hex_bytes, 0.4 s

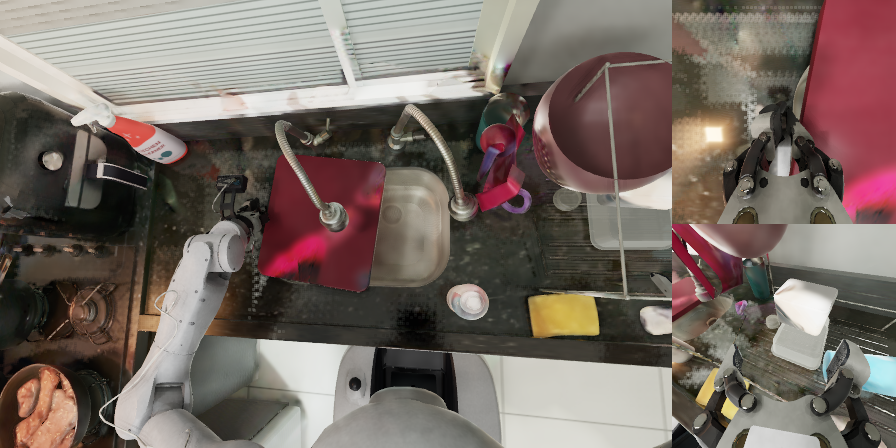R 439 703 36, -35 27 90, 94 3 35, 121. L -394 862 184, 1 84 54, 100 0 0, 0. Camera 879, -22 96 15, 98 22 0

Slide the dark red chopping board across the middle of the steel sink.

8008008008008008000007418E67878018027EBFFF
